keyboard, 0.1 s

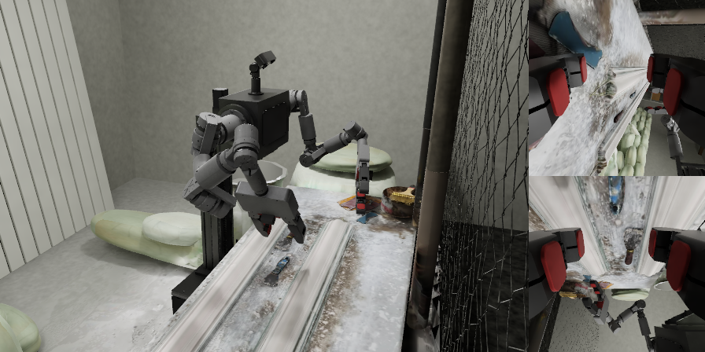R 66 732 1429, 25 78 57, -91 0 41, 106. L 418 783 1826, -15 38 -91, -7 -93 -37, 106. Base. Head 8 52. Camera 853, 0 34 94, 100 0 0

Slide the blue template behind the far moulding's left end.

R> x1 L> d3 s6 x1
